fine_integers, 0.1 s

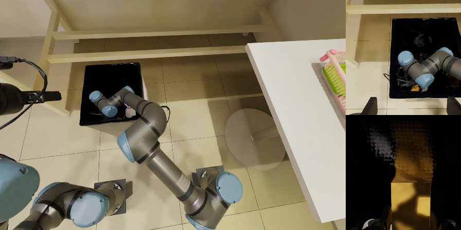R 502 290 -567, -23 -19 -95, -19 97 -15, 50. L 373 345 80, 49 0 -87, 0 -100 -1, 88. Camera 112 -12 512, 34 -10 -93, -13 -99 6
50151,29009,-56683,2511,-28711,2510,5044,37286,34477,8001,-30323,55,-8027,8758

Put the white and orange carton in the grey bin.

50153,28969,-56210,2509,-28705,2499,6946,37286,34479,8003,-30322,55,-8028,8760
